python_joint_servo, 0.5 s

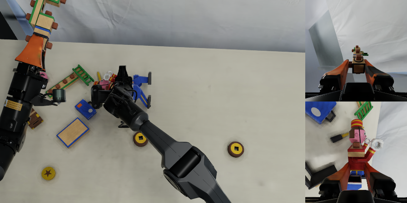R joints 39 149 -134 -30 55 -35, 490 74 97, 63 2 -77, 77 3 63, 39. L joints -4 76 -45 17 -49 92, 403 234 440, 90 -24 37, 43 25 -87, 42. Camera -17 -42 989, 46 2 -89, 4 -100 0
right.servo_j([0.678, 2.594, -2.339, -0.531, 0.957, -0.605])
right.gripper.move(0.039)
left.servo_j([-0.067, 1.329, -0.792, 0.299, -0.849, 1.604])
left.gripper.move(0.042)

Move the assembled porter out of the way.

right.servo_j([0.555, 2.576, -2.317, -0.615, 0.797, -0.475])
right.gripper.move(0.000)
left.gripper.move(0.000)
